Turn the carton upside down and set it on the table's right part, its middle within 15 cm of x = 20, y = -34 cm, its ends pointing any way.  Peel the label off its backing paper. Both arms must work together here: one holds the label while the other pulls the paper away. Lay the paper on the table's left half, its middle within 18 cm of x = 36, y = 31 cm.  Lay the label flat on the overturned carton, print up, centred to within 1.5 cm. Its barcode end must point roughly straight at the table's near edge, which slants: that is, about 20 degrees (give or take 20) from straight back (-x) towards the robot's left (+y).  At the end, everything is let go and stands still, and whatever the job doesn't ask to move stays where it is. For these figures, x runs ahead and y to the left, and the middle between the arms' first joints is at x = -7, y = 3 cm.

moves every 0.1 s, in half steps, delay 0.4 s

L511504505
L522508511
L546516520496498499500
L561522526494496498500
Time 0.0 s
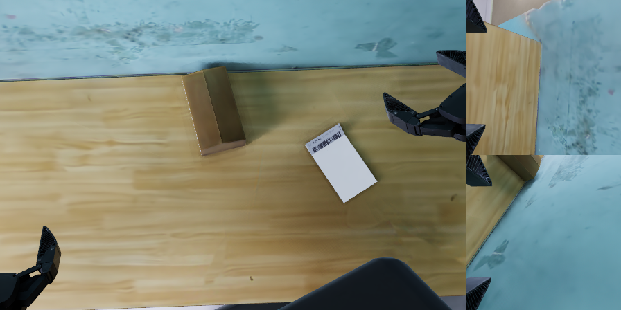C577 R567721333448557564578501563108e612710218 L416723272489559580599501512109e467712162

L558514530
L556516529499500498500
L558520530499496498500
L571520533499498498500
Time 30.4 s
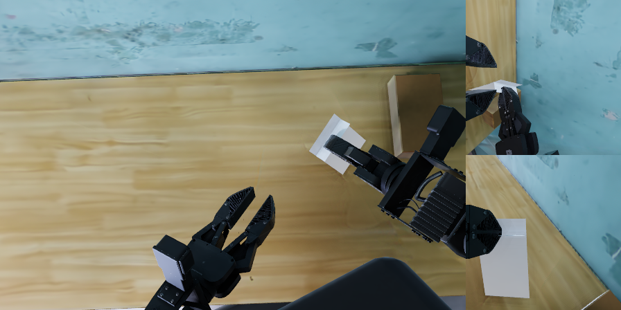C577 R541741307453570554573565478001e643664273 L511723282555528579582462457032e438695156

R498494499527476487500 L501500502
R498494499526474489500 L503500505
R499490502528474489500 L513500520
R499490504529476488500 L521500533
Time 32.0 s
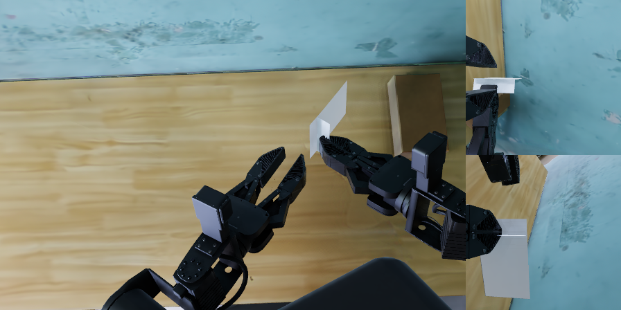C577 R537733306432545557572529563001e647656270 L524723299555528579582462457032e450711173

R499496504506494500500 L505500510
R499496504507494498500 L505500512
R499496504507496498500 L505500510
R499496504 L505500506
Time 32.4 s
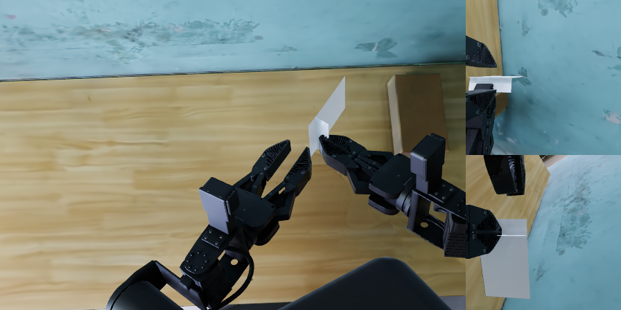C577 R537732306431544557570525567001e648655270 L526723301555528579582462457032e453713176

R501498504
hold
hold
hold
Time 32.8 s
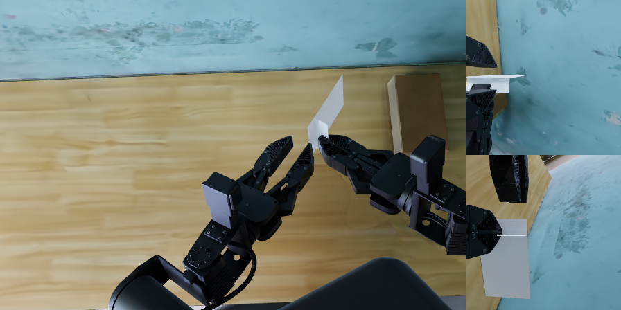C577 R536732306429543556568522570001e648655270 L527723303555528579582462457032e454713177

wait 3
L502504509
L503508518
L508508521
L511506520
L510504515
L509504513
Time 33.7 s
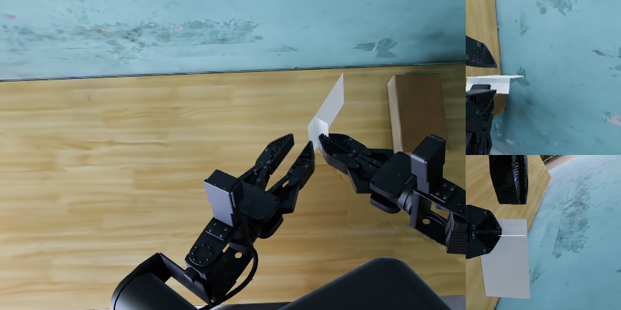C577 R536732307429542556568521570001e648655270 L527724305554528579582462457032e455714179

L507504510
L508504509
L506502508
L508500509
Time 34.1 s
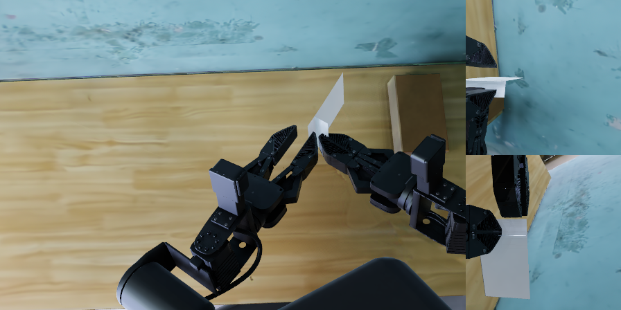C577 R536732307429542556568521570001e648655270 L529725308554528579582462457032e456715182

L506500508
L503502503
hold
hold
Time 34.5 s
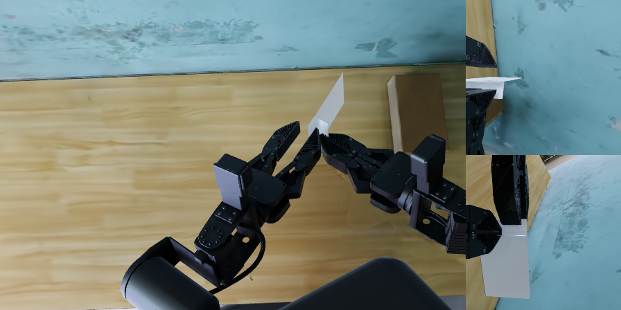C577 R536732307429542557568521570001e648655270 L530726310554528579582462457032e457716184

hold
L500498500501500498469
L500498500500500500469
L500502500500500500478
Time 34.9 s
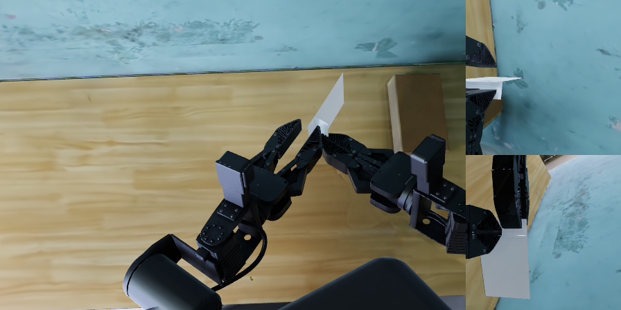C577 R536732307429542557568521570001e648655270 L530726310554528579582462457032e458716185

hold
hold
hold
hold
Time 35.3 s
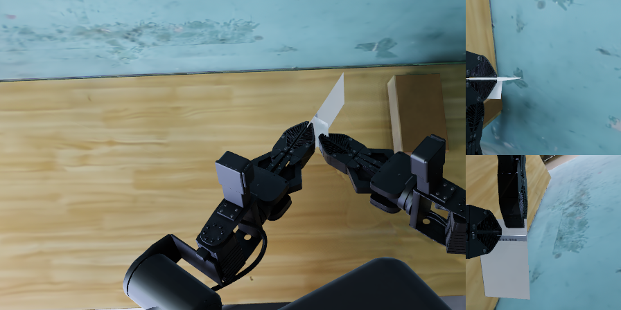C577 R536732307429542557568521570001e648655270 L531726310555528579582462457001e458716185

hold
hold
L498500499
L498500501
